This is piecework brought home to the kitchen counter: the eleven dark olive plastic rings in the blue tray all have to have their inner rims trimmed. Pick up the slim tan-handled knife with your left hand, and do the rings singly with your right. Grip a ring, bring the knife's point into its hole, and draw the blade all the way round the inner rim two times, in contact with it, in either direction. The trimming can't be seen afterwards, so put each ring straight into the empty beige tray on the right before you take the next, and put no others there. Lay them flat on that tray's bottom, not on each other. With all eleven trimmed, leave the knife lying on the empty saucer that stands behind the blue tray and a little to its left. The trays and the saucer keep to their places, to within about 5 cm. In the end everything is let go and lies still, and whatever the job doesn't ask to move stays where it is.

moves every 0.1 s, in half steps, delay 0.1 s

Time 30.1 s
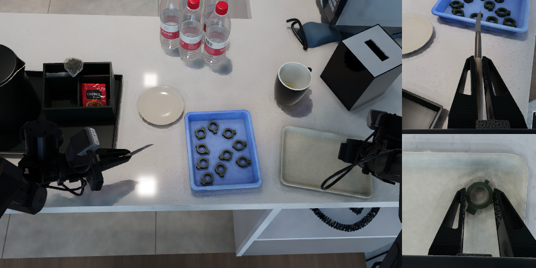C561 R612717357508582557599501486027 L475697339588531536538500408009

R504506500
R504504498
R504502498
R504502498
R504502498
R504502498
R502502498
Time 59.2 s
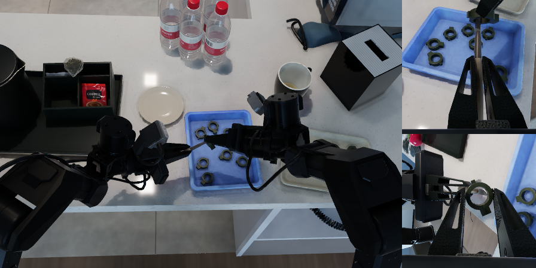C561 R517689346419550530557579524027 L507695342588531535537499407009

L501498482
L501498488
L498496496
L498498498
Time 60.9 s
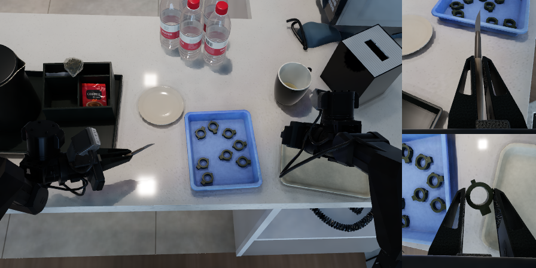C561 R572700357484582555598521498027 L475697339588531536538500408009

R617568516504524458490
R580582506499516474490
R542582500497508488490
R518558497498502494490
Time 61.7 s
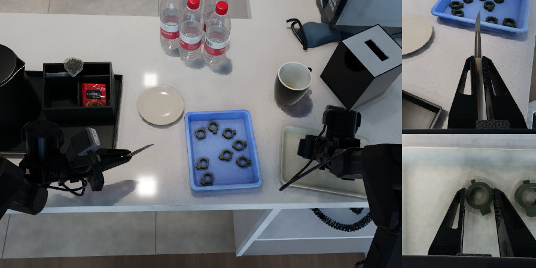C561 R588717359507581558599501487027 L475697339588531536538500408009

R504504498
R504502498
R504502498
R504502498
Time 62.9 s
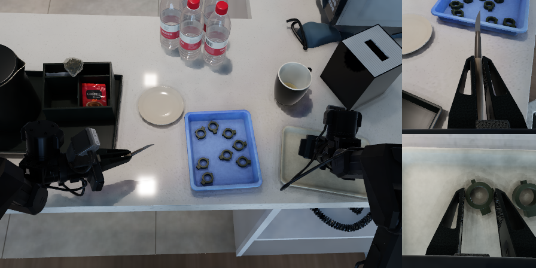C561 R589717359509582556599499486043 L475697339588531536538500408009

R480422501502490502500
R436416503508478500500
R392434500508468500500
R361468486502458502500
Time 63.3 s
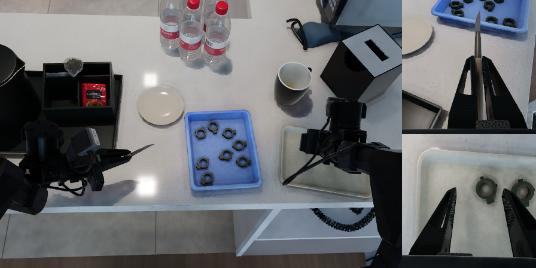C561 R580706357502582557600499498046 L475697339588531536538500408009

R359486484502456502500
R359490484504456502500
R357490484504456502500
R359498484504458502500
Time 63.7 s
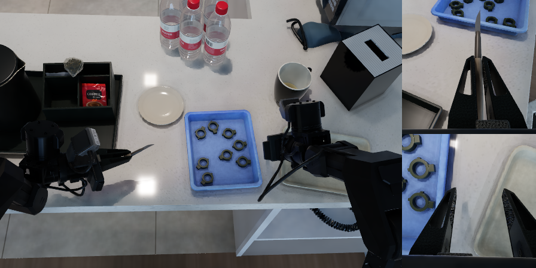C561 R550705353483582555595500530046 L475697339588531536538500408009

R363508485502462502500
R396522488500472500500
R428528494502482500500
R466516498502492502500
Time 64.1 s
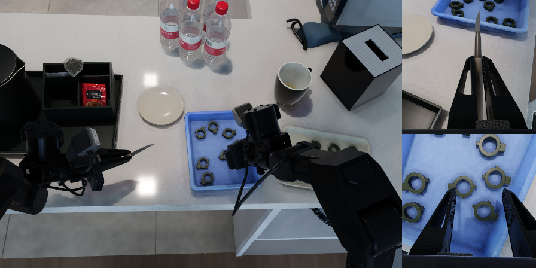C561 R534709351475582551590500544046 L475697339588531536538500408009

R484502499
R492494500
R492492502
R494492502
R494492502
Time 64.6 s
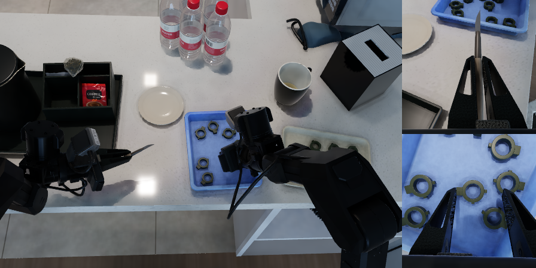C561 R533710351474582551589500545046 L475697339588531536538500408009

R496494502
hold
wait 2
R492516500
R488532497
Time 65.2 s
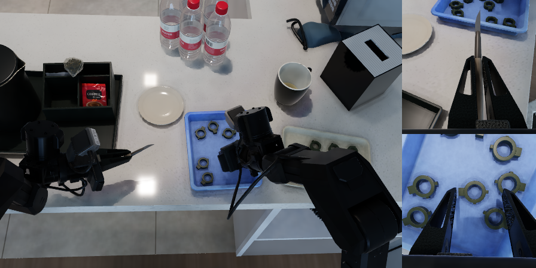C561 R531710352473581552589500546046 L475697339588531536538500408009

R492540494
R501540490
R502528496
R502524496
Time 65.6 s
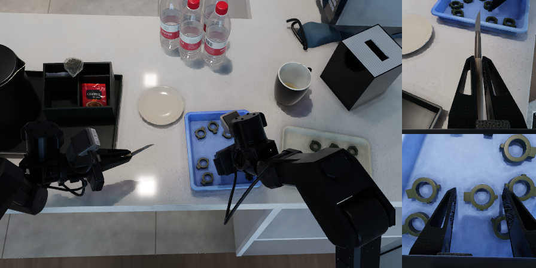C561 R530715351473581552589500547046 L475697339588531536538500408009

R502516496
R502510496
R502506498
R502504498
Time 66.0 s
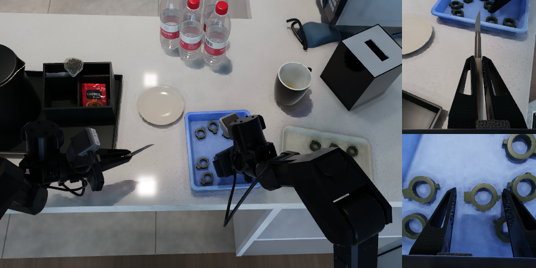C561 R530717351473581551589500546046 L475697339588531536538500408009

R502504498
R502504498
R502504500
R502504500
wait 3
R502500500500500500460
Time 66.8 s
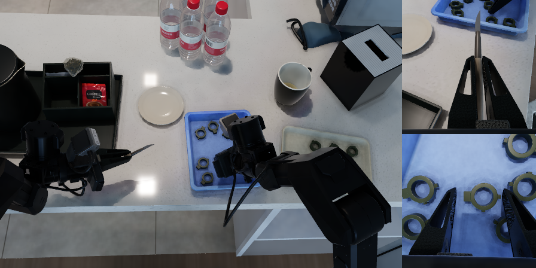C561 R530717351473582551589500546046 L475697339588531536538500408009

R504500502500500500460
R504500502500500500465
R502500500500500500465
R502472500500500500465
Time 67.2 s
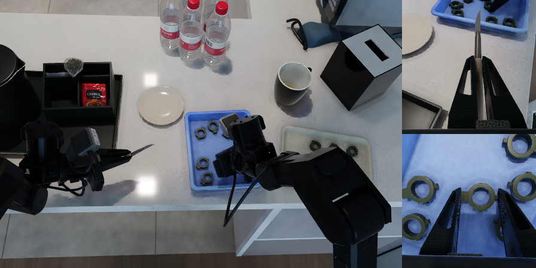C561 R530717351473582551589500546036 L475697339588531536538500408009

R502442500
R490418501490504530490
R478408503481506557490
R482422499473510563490 L528500500
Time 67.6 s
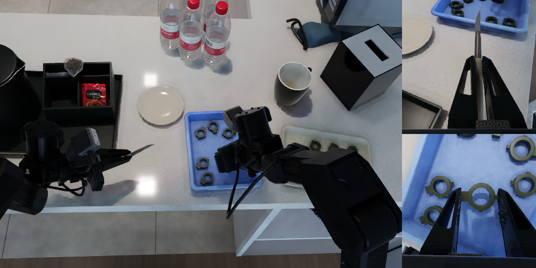C561 R527705349458580543587522545036 L475697339588531536538500408009

R478434497473510563490 L556500499
R466444492473508563490 L604498494
R462450490473508563490 L635498493
R465460488479504549490 L617500490
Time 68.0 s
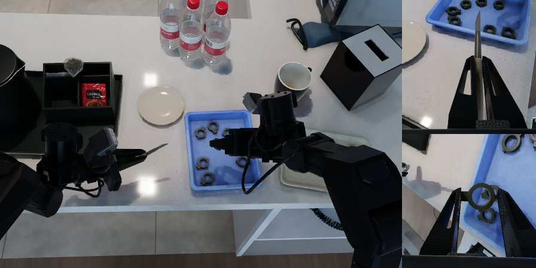C561 R520693347427560531568567529036 L490697339587532538540500408008

R473468488486504535490 L583502490
R484482493493502518490 L538502500
R494494498 L518500501
R498498498 L506500502
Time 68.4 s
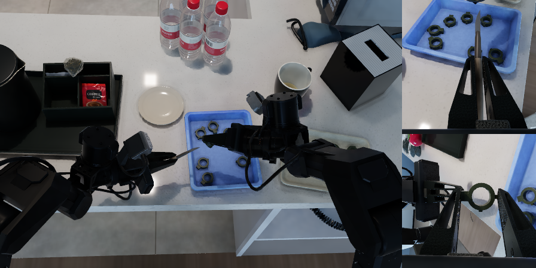C561 R517689346419551529557579523036 L500697338588531536538501407008

hold
hold
hold
hold
hold
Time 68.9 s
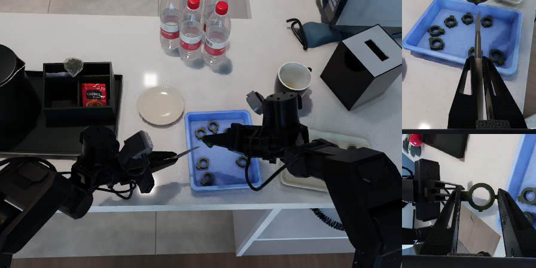C561 R517689346419551529557579523036 L500697338588531536538500407008

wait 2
L510498505
L520496509
L528490510
L529488512
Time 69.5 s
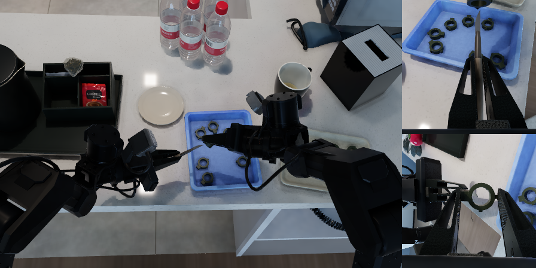C561 R516689346419550529557579523036 L503696340588531536538500408008

L522488499
L517490487
L513504487
L513514491
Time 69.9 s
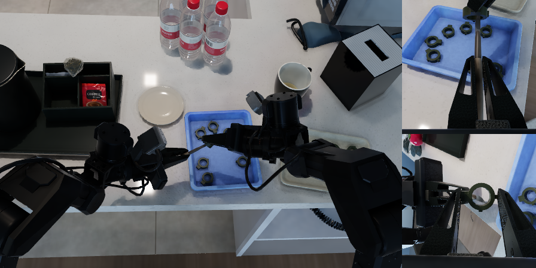C561 R517689345419551529557579523036 L507695339588531537539501408009

L506516504
L501520512
L495512520
L489506521
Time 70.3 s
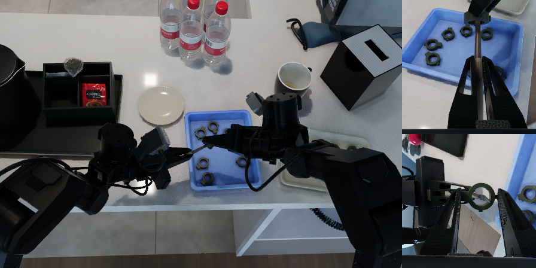C561 R517690345419551529558579523036 L508696341589530536537500407008

L483498519
L479490517
L480484507
L480478503
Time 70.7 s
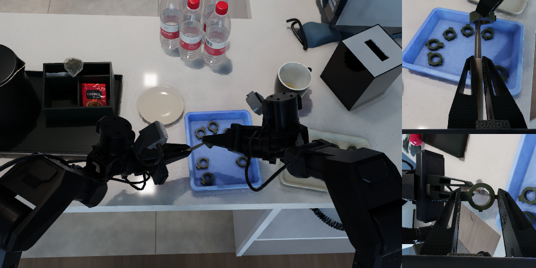C561 R516689346419550529557579523036 L507695342589531534536499407008

L484478493
L489478485
L497486480
L505490476
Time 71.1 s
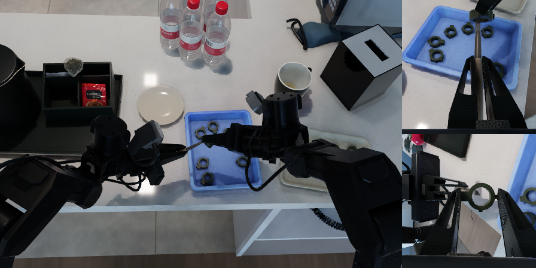C561 R516689345418550529557579524036 L505693340588532536538499408008

L511498479
L513508481
L515514491
L516522493
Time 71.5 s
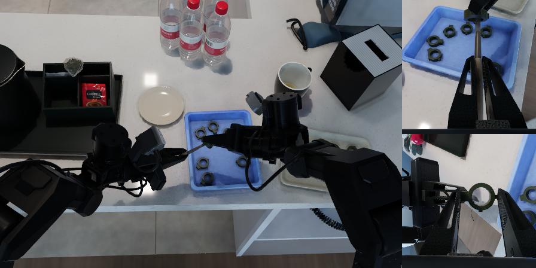C561 R516689345418550528557579523036 L506694339587531538540501408008

L512520503
L509522511
L503514518
L495512522
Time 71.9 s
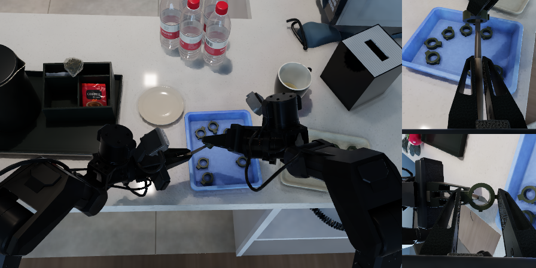C561 R517690345419551529558578522036 L508696341588530537538501408008

R500496500 L487504519
L483496519
L479488515
L477482509
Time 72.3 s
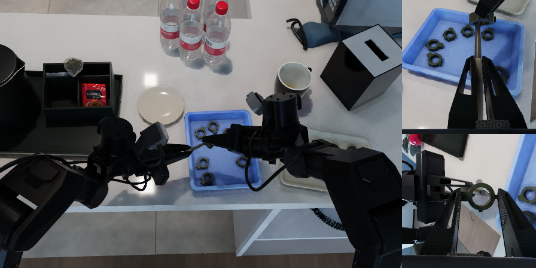C561 R516689346419551529557579523036 L507695342589531534536499407008

L480478499
L484476491
R500504500 L493480484
R500506500 L499486478
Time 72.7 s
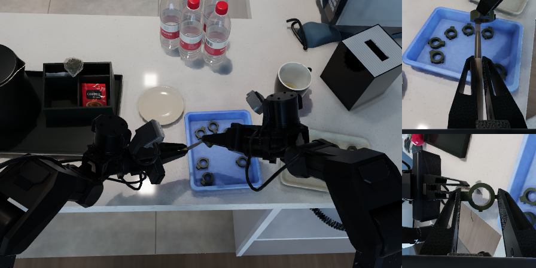C561 R516688345418550529557579524036 L505693341588532535538499407008

R500504500 L505494478
L511502477
L515510483
L517516489
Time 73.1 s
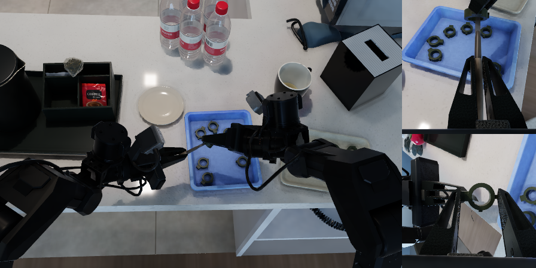C561 R516689345418550528557579523036 L506694339587532538540500408008

L514520497
L512522505
L507520512
R500496500 L501516518
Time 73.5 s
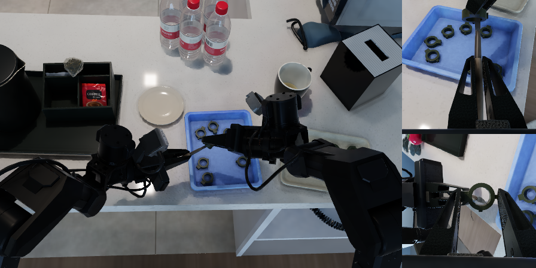C561 R517690345419551529558578522036 L508696340588530537539501408008

R500496500 L493508522
R500496500 L487504519
L481494517
L479486513
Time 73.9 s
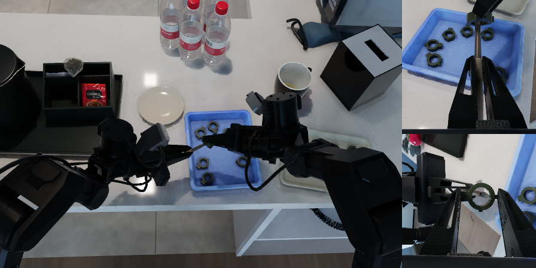C561 R517690346419551529557579523036 L508696342589530535536499407008

L488488495
L497492484
L499498482
L501498488
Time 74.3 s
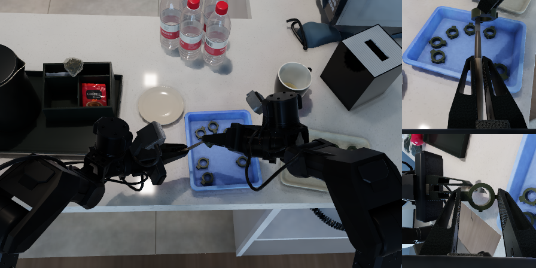C561 R516689345419550529557579523036 L506695341588531536538500408008

L500498496
hold
hold
hold
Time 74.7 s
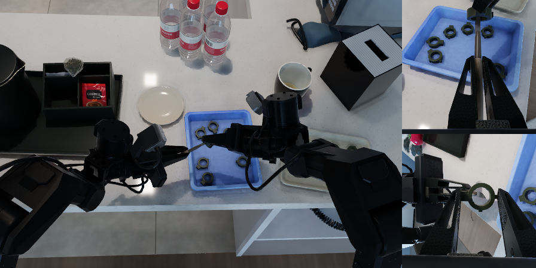C561 R516689345419550529557579523036 L506695341588531536538500407008

hold
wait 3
R524492509500502498490 L482506493
R547486519500504494490 L467514486
R594500533505516476490 L429520484
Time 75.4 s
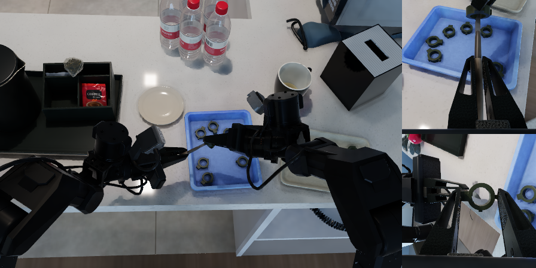C561 R520689346420553529559577523036 L504696339588531536538500407008

R624518537508526458490 L396520490
R636532533507532446490 L376508503
R631534531505534442490 L375498511
R625536529507534442490 L401492515
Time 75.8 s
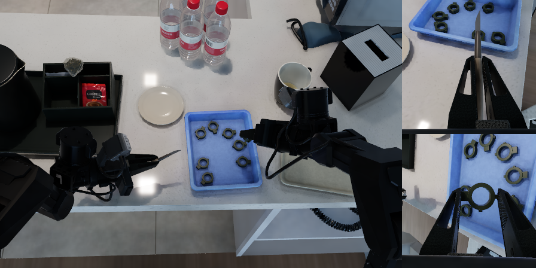C561 R546695353451575546586549512036 L484698337589531534536500407008

R623536527507532442490 L427494512
R623550525507532444490 L464496504
R623562525505532446490 L486500503
R587586513500522462490 L496500500
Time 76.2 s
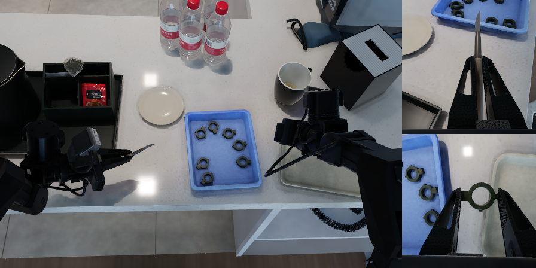C561 R571703360497582558599510492036 L475697339588531537538500408008

R552596505499512478490
R522576497499506490490
R508550494
R502518498
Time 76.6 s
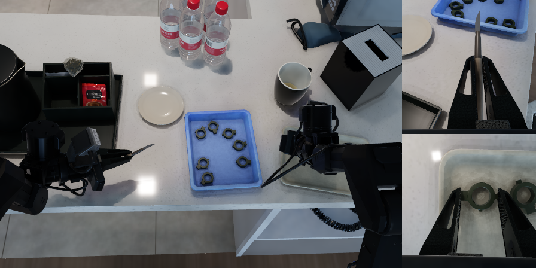C561 R577717360508582557599500486036 L475697339588531536538500408008

R502504500
R502504498
R502504498
R502504498
R502502498
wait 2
R502488498500500500514
R500474498500500500512
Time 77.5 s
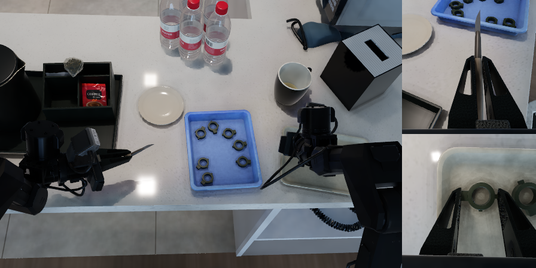C561 R577717361508582557599500486036 L475697339588531536538500408008

R472438504500490500510
R441404515502480500500
R389422524506466502500
R354458528506456502500
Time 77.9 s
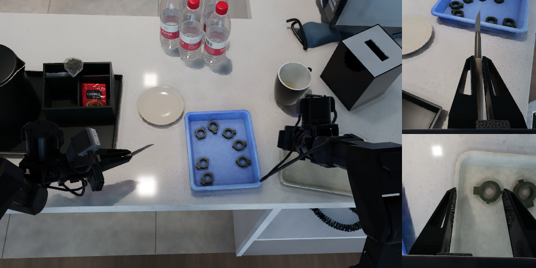C561 R565704363500581558600500501046 L475697339588531536538500408008

R339500521500452502500
R339514519498454500500
R375524515500468500500
R409534511502478502500
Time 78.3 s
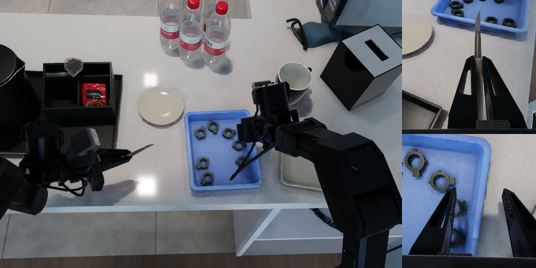C561 R540706366486582556597500525046 L475697339588531536538500408008

R458524506500490502500
R484510503
R492494502
R494492502
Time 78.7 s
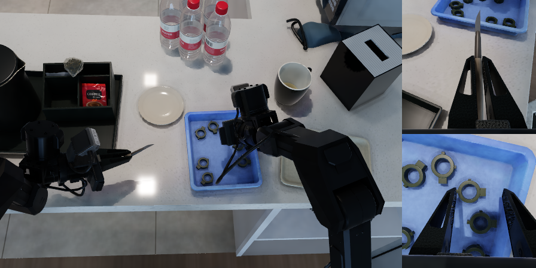C561 R536711366484582554596500529046 L475697339588531536538500408008

R494492502
R494494502
R494494500
R496498498
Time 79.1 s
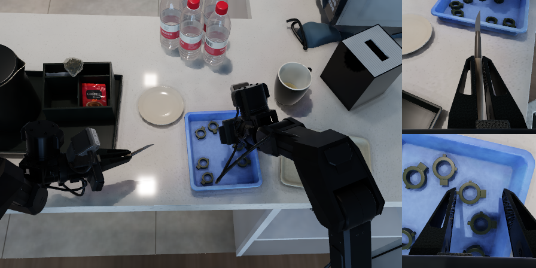C561 R535710367483582555596500529046 L475697339588531536538500408008

hold
hold
hold
R494516498
R488532495
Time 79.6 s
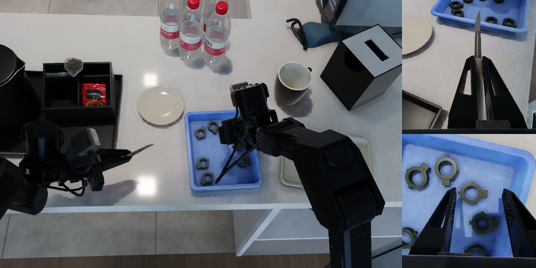C561 R534710367482581556596500530046 L475697339588531536538500408008

R492540494
R498538494
R502528498
R502522500
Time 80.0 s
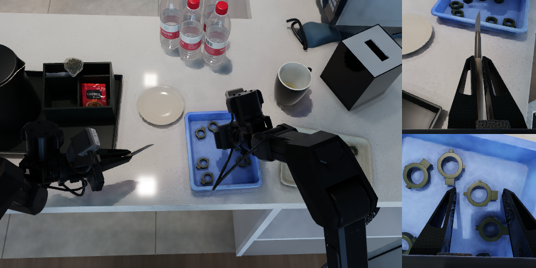C561 R533715366482581555595501530046 L475697339588531536538500408008

R502516498
R502510498
R502504500
hold
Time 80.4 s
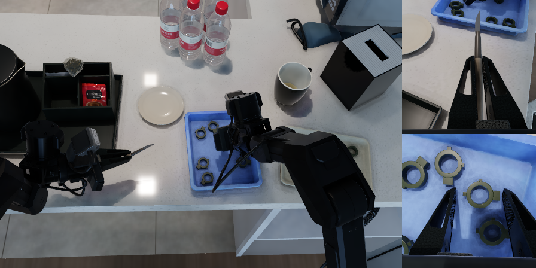C561 R533717366482582555595500530046 L475697339588531536538500408008

R502504500
R502504498
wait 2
R502502500500500500460
R504504500500500500460
R504504500500500498465
R504502500500500498465
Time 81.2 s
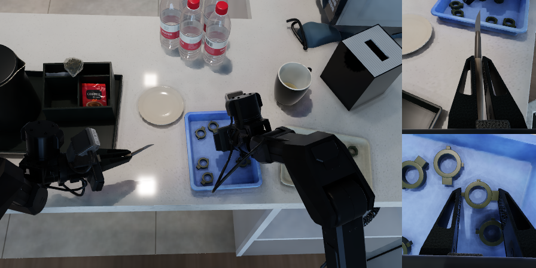C561 R533717366482581555595500530036 L475697339588531536538500408008

R502474500500500500465
R502446500
R489412487490498530490
R473392479485494557490
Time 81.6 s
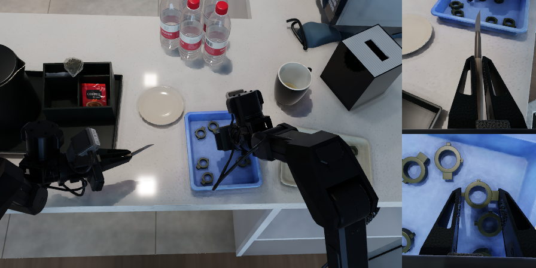C561 R531711363475583550595509531036 L475697339588531536538500408008

R476408467480496565490 L528500500
R474434457478498567490 L556500499
R467456442476496565490 L604500494
R463464436476494565490 L636500495
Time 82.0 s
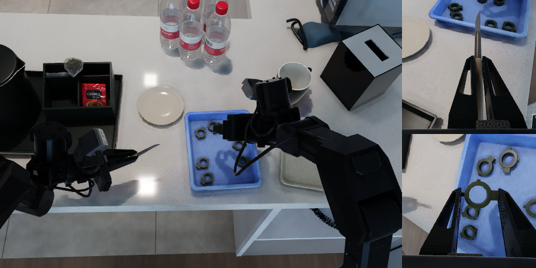C561 R523695355436567537577557529036 L483697339587532538540500408008

R467468444481496551490 L619500490
R475474453488498535490 L585502491
R485484473495498518490 L538502498
R497494488 L516502501
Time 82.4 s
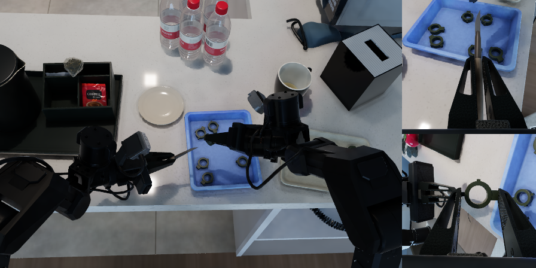C561 R517690346419550529557579523036 L500697337588531536538501407008

R500496498 L506502502
R500496500 L504500502
R500496500 L504500502
R500496500 L502500502
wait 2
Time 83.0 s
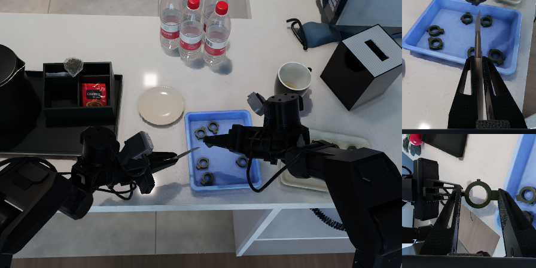C561 R517690345418550529557579524036 L500697338588531536538500407008

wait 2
L512498507
L521496511
L529492512
L532490510
L522488497
